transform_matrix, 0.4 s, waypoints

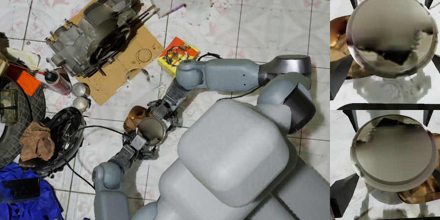R 252 -2 86, -8 64 -76, 99 13 0, 95. L 242 62 85, 9 -64 -76, -99 -14 0, 99. Camera 78 116 1739, 12 -11 -99, -69 -72 0
right matrix: -0.100 0.992 -0.080 0.252 0.754 0.128 0.644 -0.002 0.649 0.004 -0.761 0.086; gripper: 0.095
left matrix: 0.110 -0.989 0.093 0.242 -0.754 -0.145 -0.641 0.062 0.648 0.000 -0.762 0.085; gripper: 0.099

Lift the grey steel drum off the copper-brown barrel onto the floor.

right matrix: -0.102 0.991 -0.091 0.168 0.740 0.136 0.659 -0.006 0.665 0.000 -0.747 0.074; gripper: 0.085
left matrix: 0.105 -0.990 0.091 0.162 -0.739 -0.139 -0.659 0.037 0.665 0.002 -0.747 0.074; gripper: 0.088
